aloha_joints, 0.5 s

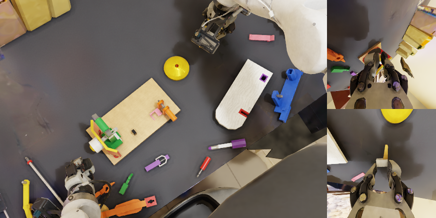R joints 14 -72 -83 -40 -57 -46 -43, 529 -350 59, -4 15 -99, 94 34 1, 29. L joints 3 -38 33 -120 -107 -18 46, 420 162 94, 70 -20 -68, 71 6 71, 0. Camera 208 46 1001, 22 -15 -96, -56 -83 0
[0.045, -0.657, 0.572, -2.099, -1.859, -0.316, 0.807, 0.00, 0.252, -1.254, -1.446, -0.693, -0.989, -0.798, -0.749, 0.24]

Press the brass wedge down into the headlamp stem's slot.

[0.068, -0.628, 0.643, -2.156, -1.638, -0.399, 0.773, 0.13, 0.459, -1.247, -1.413, -1.067, -0.874, -0.742, -0.508, 0.00]
